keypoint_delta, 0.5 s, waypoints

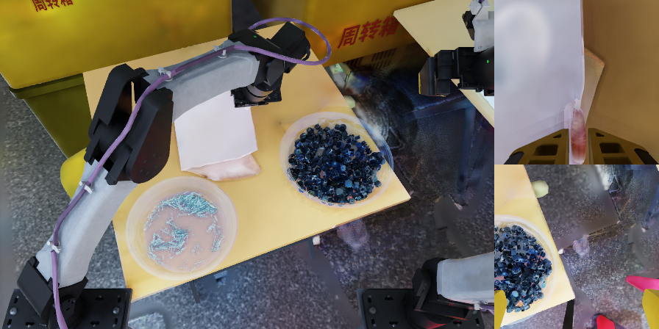R 357 469 440, 0 89 45, 100 0 0, 92. L 9 644 571, -15 84 51, 98 7 18, 9. Camera 716, 1 86 52, 100 -1 0

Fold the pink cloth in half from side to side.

R500500500495500500504500500 L502533504514496503531502506
